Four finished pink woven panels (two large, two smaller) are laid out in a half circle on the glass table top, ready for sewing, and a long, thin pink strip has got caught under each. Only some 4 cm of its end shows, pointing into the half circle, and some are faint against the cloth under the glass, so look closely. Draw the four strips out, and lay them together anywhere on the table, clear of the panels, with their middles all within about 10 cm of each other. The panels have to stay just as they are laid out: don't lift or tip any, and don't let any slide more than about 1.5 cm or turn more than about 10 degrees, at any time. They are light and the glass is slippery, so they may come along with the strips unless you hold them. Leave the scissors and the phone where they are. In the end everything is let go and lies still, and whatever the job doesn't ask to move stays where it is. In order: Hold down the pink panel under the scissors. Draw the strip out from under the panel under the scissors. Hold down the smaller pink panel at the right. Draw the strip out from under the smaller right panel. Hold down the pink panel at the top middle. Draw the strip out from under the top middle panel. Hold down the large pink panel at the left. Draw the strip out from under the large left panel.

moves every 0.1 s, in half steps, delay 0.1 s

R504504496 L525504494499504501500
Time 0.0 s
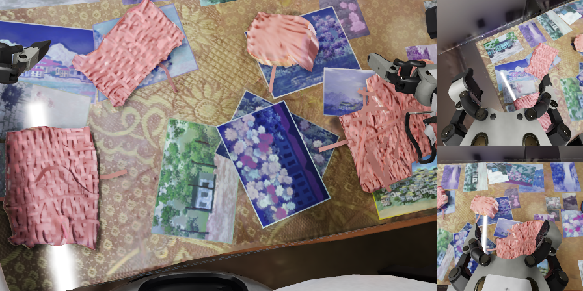C573 R602675335484560578598500520121e619666213 L459670331521561577597500474121e475662215

R508506491501498501500 L551508488496508504500
R511508489503498500487 L571514485494514506488
R515510487503498500487 L573514485494518506488
R513512487503498500491 L575516484493518507492e489498483
R510508490 L551510488494512506500e481496485
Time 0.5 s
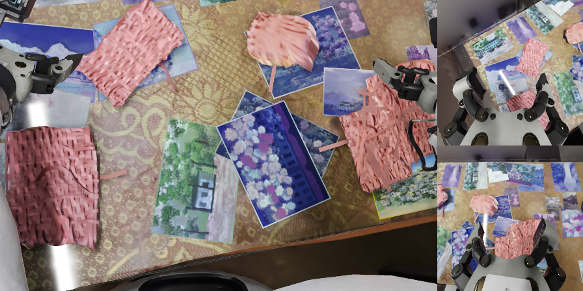C573 R604676333482559579598500522110e620665209 L472672328526564572593502465110e477662213

R507508490501498501487 L551512488496514507487
R510508490503496500487 L561514487494516509487
R514514489503498500491 L575516484493518507491
R508512491 L552510490496512504500
R510512490500498500486 L551512488496512504487e482496496
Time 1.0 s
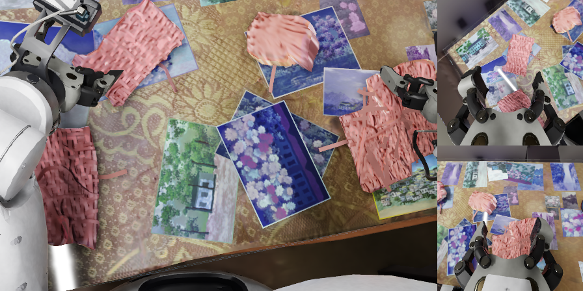C573 R606678331481557580597500523097e622664205 L486675325530569565588506453097e475662211

R510512490503496500487 L562516485493514507487e476496499
R514516489503498500491 L573518482494518509492
R508514491 L549510490497514506500
R508512491501498501487 L549510490496512504487
R508512491501496501487 L562516488493514507487
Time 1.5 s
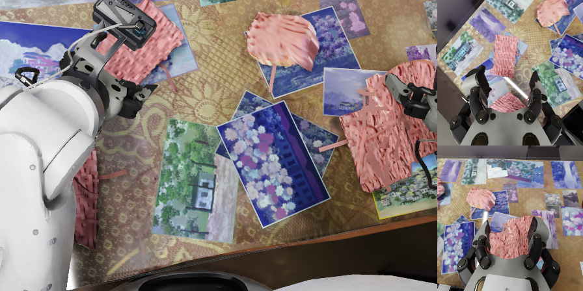C573 R608681329478554581597500526080e623663200 L501679322534574558581508442081e473662212

R513518487500498500491 L576520485493518507491e486498520
R508510491 L551512491496512504500e476496516
R507512493501498501487 L547514490496514507487
R507514493504498501487 L559516488496516507487
R511520489503498500491 L572520484493518507492
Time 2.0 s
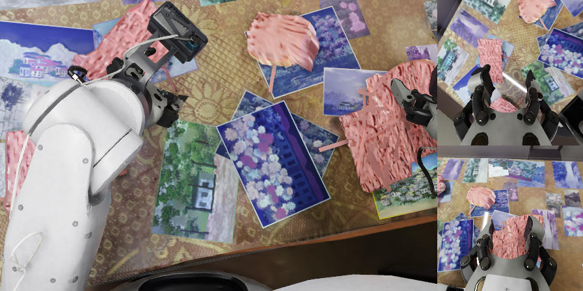C573 R610683327476552582596501528061e624662197 L516683319536579550573510432061e472662216

R508514491 L551514488496512504500e492498523
R510512493500498500487 L551512491496512504487e488496527
R507512493503498500487 L556520488494516509487
R510518490503498500491 L573520485493518507492
R508514491 L549512490496512504500
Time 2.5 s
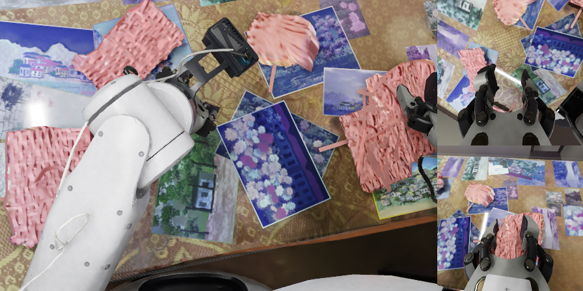C573 R611687325474550582595500530047e625660194 L530688315537583541563509423048e473661222

R510516493500498500487 L549514490496514504487e499496530
R507514493501496501487 L556520488494516509487e502494538
R508520491501498501491 L569524487494518509492
R507514493 L548514491497512506500
R507514493503498500487 L549516490496512504487
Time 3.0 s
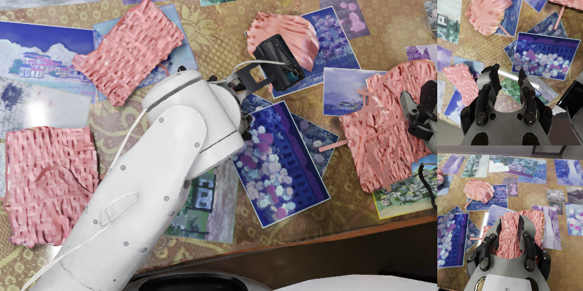C573 R613690323472549582595501531035e626659192 L544692312538587533553509416036e477661230

R507514493503496500487 L559520488493514507487e516492541
R511522491500498500491 L572524484493518507491e519490549
R507514496 L545514491497514506500
R506514494503498500500 L547516490497512506500
R506516494 L559522488494514509500
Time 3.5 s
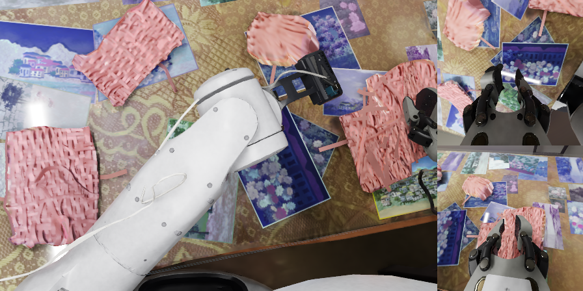C573 R614693322470547583594501533022e626658191 L555697310536590525544508410023e481659237

R508522491503498500500 L572526484493518507500e536484546
R506514494 L548516491496512504500e514486539
R507516496 L542518494496512507500
R506516497500498500500 L552524490496516507500
R504518496501496501500 L558522487494516506500
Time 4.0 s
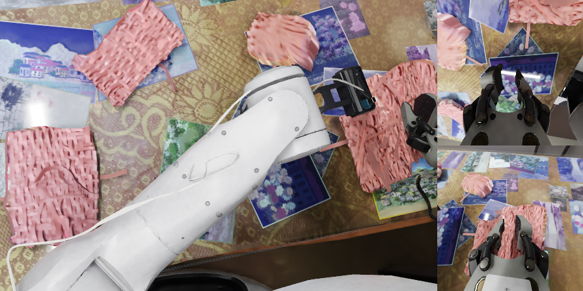C573 R615697321468545584594500535022e627658190 L571703307534593516530505405023e488656246

R506514497 L547520490494512506500
R504508499 L527510496497506503500e510486527
R501506499501500499500 L521510496497506503500e503484528
R501506499 L516514498500510506500
R503510497500498500500 L521514496499510504500
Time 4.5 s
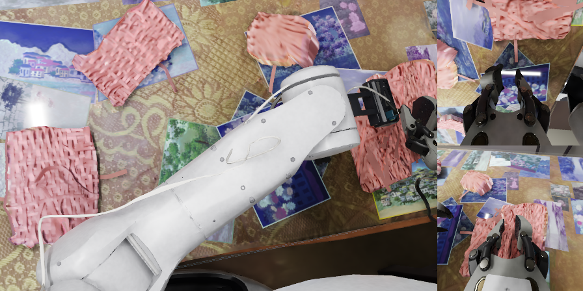C573 R616699321468544584593500536022e628658190 L578707305531594510524503403023e494653251

R501508499 L520510494497508503500
R501506499503498500500 L514506497497506503500e504484524
L514506497e499482527
R501506499 L509506503500504503500
R500506500 L507510499499506504500
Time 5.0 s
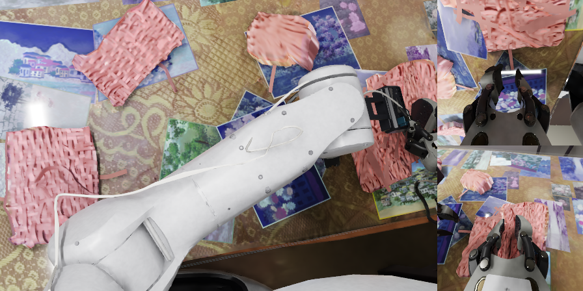C573 R616700320466542584593500537022e628658190 L582709304530595507518501402023e497650256

R500506500 L511506497499506501500
L508502497
Le497492511
Le497492511
L497502503
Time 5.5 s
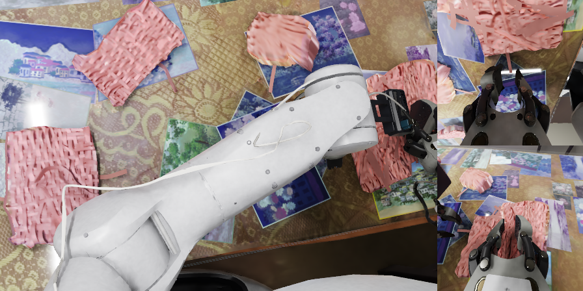C573 R616701320466543584593500537022e628658190 L584710303530595505516501401023e498648257

hold
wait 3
L504502501500492503500
L509504503500484503500
R500504497 L514504500500482500500
R500508497 L513506498500482500500
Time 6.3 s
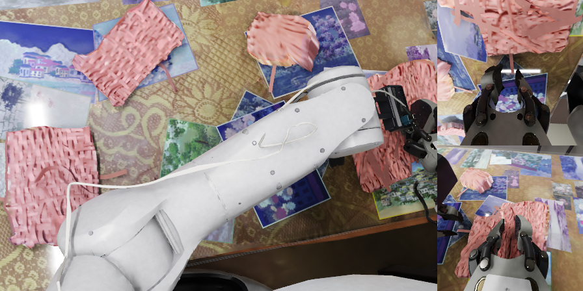C573 R616701320466543584593500537022e628658190 L584710304528596508523501403023e499648258

R500510494 L508504497500488500500e499492510
R500512494 L506500497e492490517
R501512493 L497500503
R500514492
R499512493
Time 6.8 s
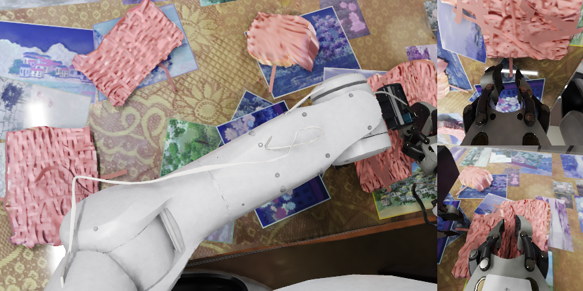C573 R616703320466542584593499538022e628657190 L585711304527596510530501405023e499647259

R499514493
R500514494 Le492488517
R500516492 Le490486518
R500500500500500500500 L500500500500500500500
L500500500500500500500
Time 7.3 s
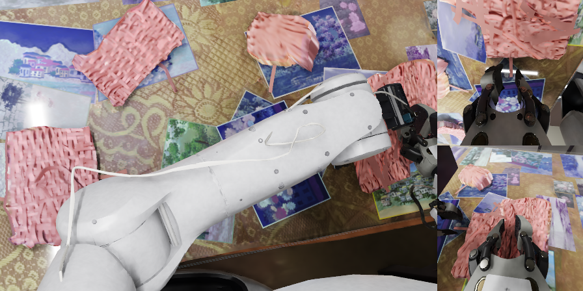C573 R616704319466541585593499538022e628657190 L585711304527596510530501405023e498646261

hold
hold
R500504497 L500502500
R500506494 L500504500
R501508493 L500506500
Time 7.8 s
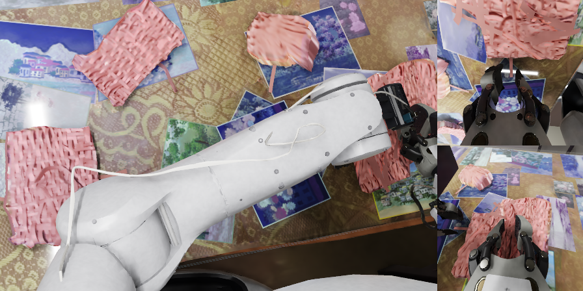C573 R616704319466541585593499538022e628657190 L585711304527596510530502405023e498646261

R501510493 L499508499
R501512493 L500506500
R501514490 L500506500
R501514490 L500504497e494492511
R500514492 L501502499e494492511
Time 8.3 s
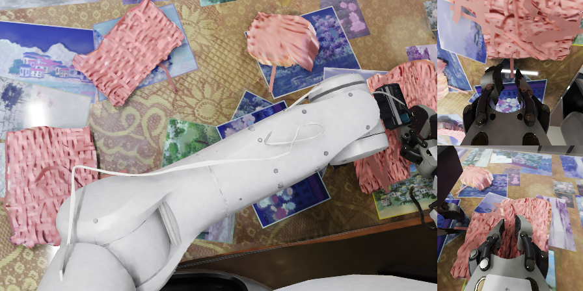C573 R616704319466540585593499538022e628657189 L586712304527596510530501405023e498645261

R501514493
R501512493
R501512493
R501512493
R501512493
R501512493
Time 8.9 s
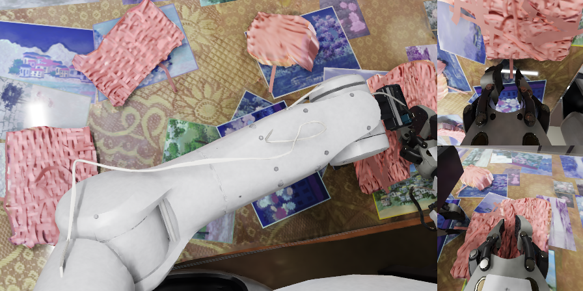C573 R616704319466540585593499538022e628657189 L585712304527596510530502405023e498645262

R501512493
R501512493 L499502499
R501512493 L499504499
R501512493 L501506499
R501512493 L501506499
R501512493 L501506499
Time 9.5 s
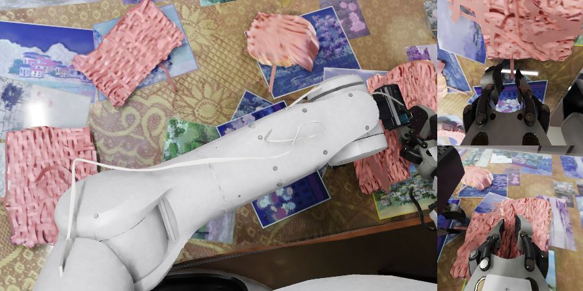C573 R616704319466540585593499538022e628657189 L585713305527596510530502405023e497644262

R501512493 L503504497
R501512493 L503506497e497492509
R501512493 L501508496e497492511
R501512493 L500500500500500500500
R501512493 L500500500
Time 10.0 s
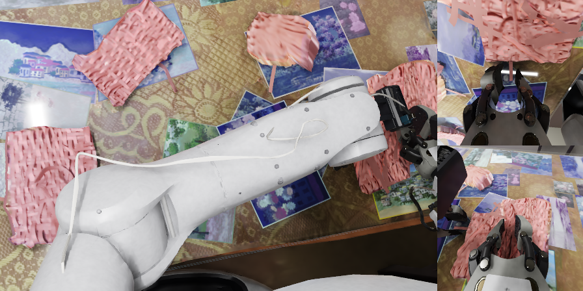C573 R616704319466540585593499538022e628657189 L586714304528596510530501405023e497643263

R501512493
R501512493
R501512493 L499502499
R501512493 L497504497
R501512493 L496506496
R501512493 L496506496
R501512493 L496506496500502500483
R501512493 L496506496500502500483
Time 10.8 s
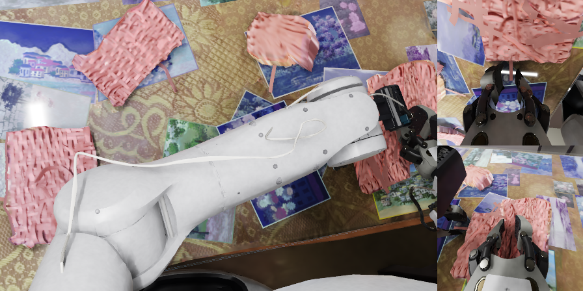C573 R616704319466540585593499538022e628657189 L586714304528595510530501405019e497644263

R501512493 L494506497500500503491
R501512493 L496504499
R501512493 L496504499
R501512493 L496504499
R501512493 L496504499
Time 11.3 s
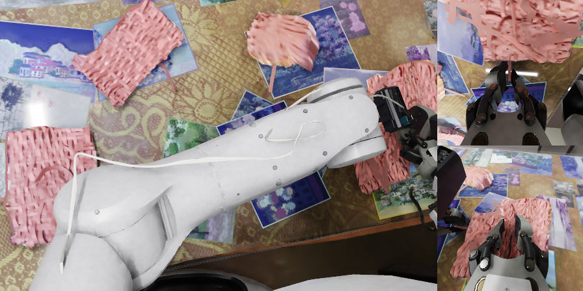C573 R616704319466540585593499538022e628657189 L586714304528595510530501405005e497644263

R501512493 L496504499
R501512493 L496504499
R501512493 L496504499500500500506
R501512493 L496504499
R501512493 L496504499
R501512493 L496504499
R501512493 L496504499
R501516490 L491502497499500501490
R501518487 L487498496
R503520489 L473498493
R504520490 L463496489
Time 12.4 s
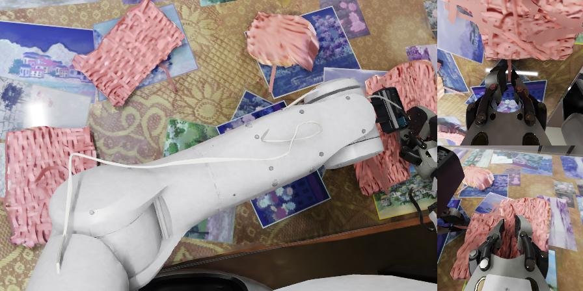C573 R615704318465540585593499538022e628657189 L584714303528596510530501405005e494644263

R504520490 L448498482
R504520490 L436496479
R504520490 L429496478
R506522489 L428496479
R506520489 L436494482
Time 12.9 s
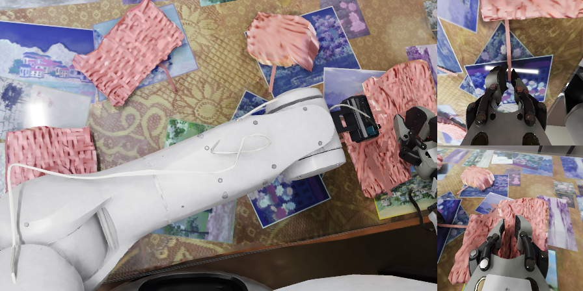C573 R615704318465539585592499538021e628657189 L568713298528596510530501405005e478646260

R504520490 L436494482e429490492
R504520490 L433492482e426486492
R504520490 L435494486
R504520490 L436492488
R504520490 L432492486
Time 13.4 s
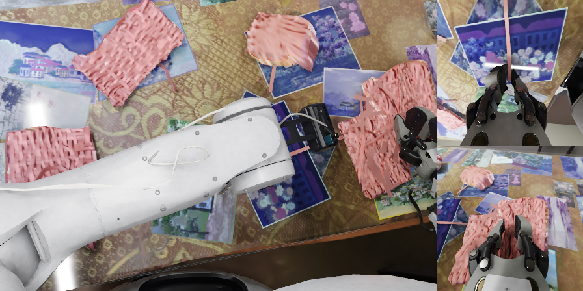C573 R616704318465539585593499538021e628657189 L553712295527596510530501405005e463645257

R504520490 L436494488
R503518491 L436496491
R503518491 L439496491
R503518491 L441496495
R503518491 L467496496
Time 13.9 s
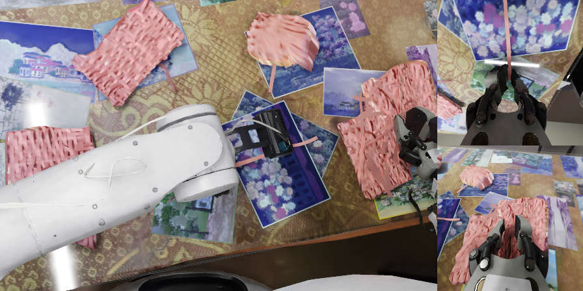C573 R616704318466539585593499538021e628657189 L536712292527596509530501405005e449641251

R503518491 L476498499
R503518491 L476498499
R503518491 L472498500
R503518491 L480498500
R503518491 L486498500
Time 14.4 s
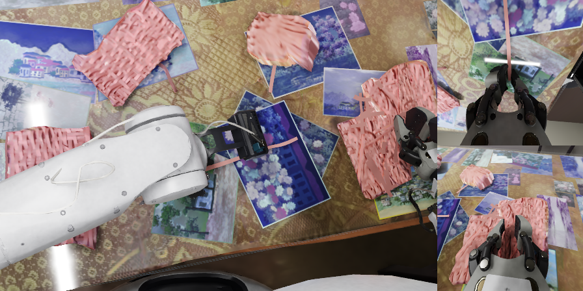C573 R616704318466539585593499538021e628657189 L528713291527596510530501405005e442638248

R503518491 L489496500
R503518491 L490496502
R503518491 L492496500
R503518491 L492496500
R503518491 L492496500
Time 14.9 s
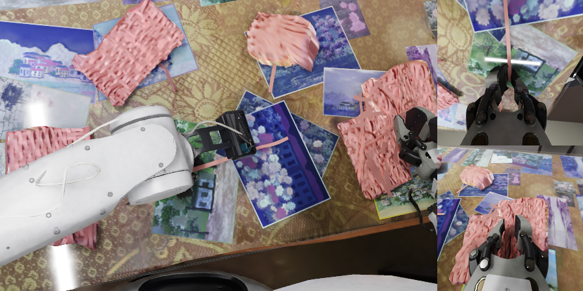C573 R616704318466539585593499538021e628657189 L524713291527596510530501405005e440637246

R503518491 L497496500
R503518491 L503496500
R503518491 L507494501
R503518491 L507494501
R503518491 L507494501
R503518491 L504496501
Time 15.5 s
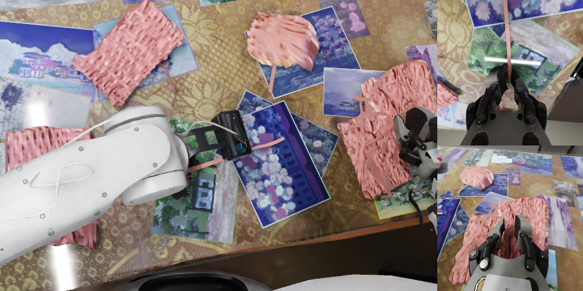C573 R616704318466539585593499538021e628657189 L523713291527596510530501405005e438636246

R503518491
R503518491
R503518491
R503518491
R501510496 L500500500500500500518
R501504501 L500498500500500500518
R503490500 L500490500500500500514
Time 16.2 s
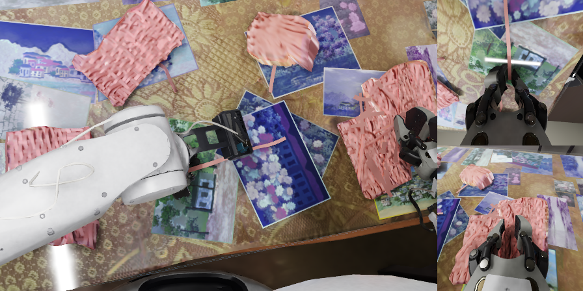C573 R616704318466540585593499538021e628657189 L523712291528596510530501405013e439636246

R501474499 L500482500
R492464506500496500500 L504476510501494501500
R482462513501492501500 L510474518503488500500
R462466527499484501500 L529474531501478499500
R445468536497478503500 L537478539500470500500
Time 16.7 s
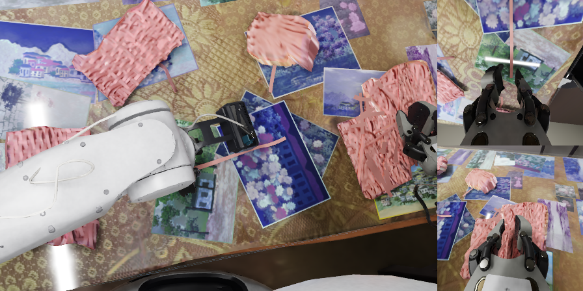C573 R612699320461543581590501543021e629658191 L526707294526596513539501408022e441637248

R458472531500484503500 L531484531501480499500
R458482531500484503500 L530490532501480499500
R447488534497478503500 L533494541500470500500
R456486533499484501500 L531492534500478500500
R458488534499484501500 L530496532500480500500e533500529
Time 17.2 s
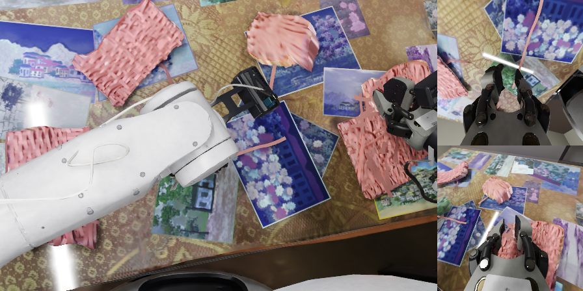C573 R600694328447544573582504557021e632660203 L535704302524595518557501418022e450641253

R445494536496480504500 L533498544501472501500e541500535
R456490533499484504500 L530498532501480501500
R456492533500484503500 L531500531500480500500
R447498537497480503500 L533504538500472500500
R456496533497484503500e513496561 L530500532501478499500
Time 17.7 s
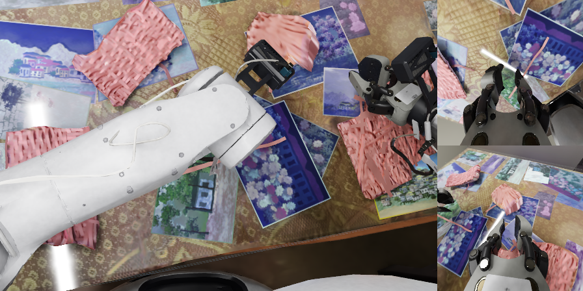C573 R587694335434544561571509570021e633662217 L542704312519595523575501434022e459642259

R456494536497484503500e515492565 L530502532500478500500e538492529
R448502536496478501500 L533506541501470501500e550490535
R458498531499484501500 L529504534501480501500
R458500534499484504500 L529508531500480500500
R445508536496480504500e496482581 L531512539500472500500
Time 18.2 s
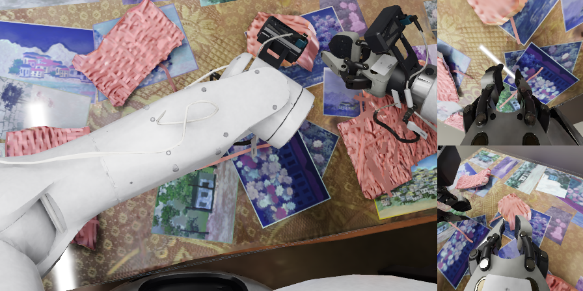C573 R576695342425545548559513580021e633661233 L549705320514595527587501451022e471642264

R454502533497486503500e506480568 L531506531501478501500
R465504530499486501500 L526508528501482501500
R466512526499486501500 L523512528500480500500
R465510527499488501500 L520514525500480500500
R468506522497490503500e498476554 L516510521500484500500
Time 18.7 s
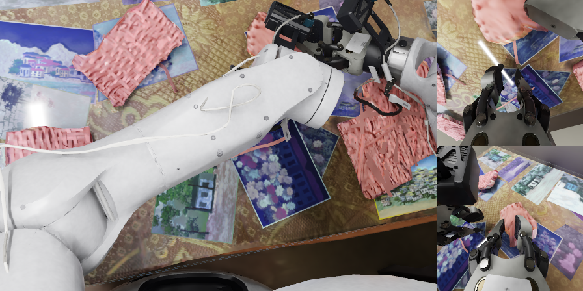C573 R566698348418544537547516587021e631657247 L556708327509595530595501468022e482642266

R482500516499494501500e513476535 L509506511500492500500
R494508511500492497500 L507506510501492501500
R493510510500492500500 L504510510501488501500
R487510510499494501500 L506510508500488500500
R486506509499494501500e503478531 L504510507500490500500
